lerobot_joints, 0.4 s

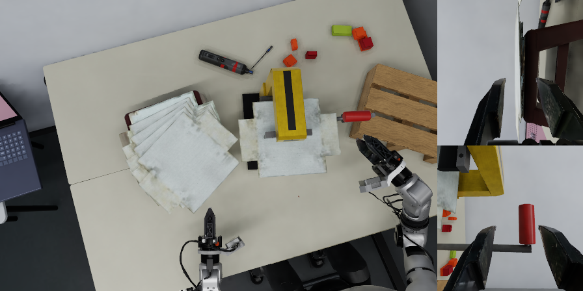R joints -47 -27 -11 -11 -47 -11 53, 404 -113 301, 88 48 -1, 1 1 100, 46. L joints 1 60 8 5 32 -24 8, 336 285 159, 97 -25 1, 0 -1 -100, 34. Camera 350 260 1261, 14 -4 -99, -26 -97 0
{"right_j1.pos": -47.1, "right_j2.pos": -27.0, "right_j3.pos": -11.5, "right_j4.pos": -10.7, "right_j5.pos": -46.8, "right_j6.pos": -10.9, "right_j7.pos": 52.8, "right_grip.pos": 56, "left_j1.pos": 1.2, "left_j2.pos": 59.6, "left_j3.pos": 8.0, "left_j4.pos": 5.4, "left_j5.pos": 32.3, "left_j6.pos": -24.3, "left_j7.pos": 8.4, "left_grip.pos": 41}

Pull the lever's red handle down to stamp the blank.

{"right_j1.pos": -51.8, "right_j2.pos": -29.6, "right_j3.pos": -11.9, "right_j4.pos": -4.1, "right_j5.pos": -46.3, "right_j6.pos": -11.6, "right_j7.pos": 52.6, "right_grip.pos": 57, "left_j1.pos": 4.1, "left_j2.pos": 59.1, "left_j3.pos": 10.4, "left_j4.pos": 3.9, "left_j5.pos": 32.1, "left_j6.pos": -20.8, "left_j7.pos": 8.3, "left_grip.pos": 42}
